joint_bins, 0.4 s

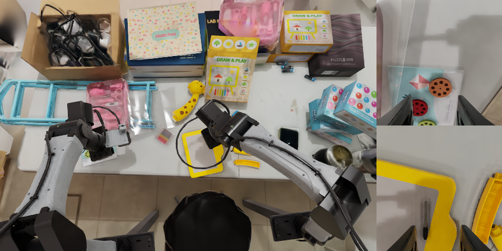R joints 39 118 92 -53 3 19, 344 -43 76, 18 8 -98, 35 -94 -1, 39. L joints 5 108 77 -58 1 82, 346 337 66, 2 -2 -100, -97 -23 -1, 40. Camera 202 65 789, 25 -3 -97, -12 -99 0

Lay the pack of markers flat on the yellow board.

107 117 103 154 122 95 104 103 125 121 138 134 69 103
